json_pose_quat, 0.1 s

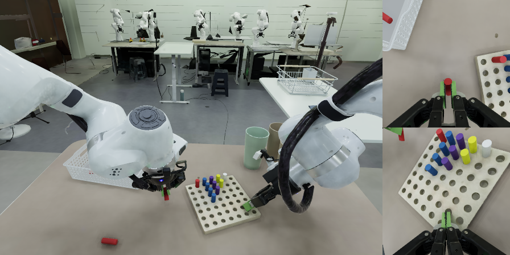R 399 -169 31, 4 65 -76, 79 -49 -38, 0. L 418 90 62, 38 0 -93, 21 -97 9, 12. Camera -87 -11 565, 88 4 -48, 5 -100 1
{"right": {"position": [0.399, -0.169, 0.031], "rotation": [0.304, -0.845, -0.405, -0.170], "gripper": 0.000}, "left": {"position": [0.418, 0.090, 0.062], "rotation": [0.023, 0.975, 0.111, 0.190], "gripper": 0.012}}

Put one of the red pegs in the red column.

{"left": {"position": [0.424, 0.064, 0.067], "rotation": [0.029, 0.955, 0.047, 0.292], "gripper": 0.000}}
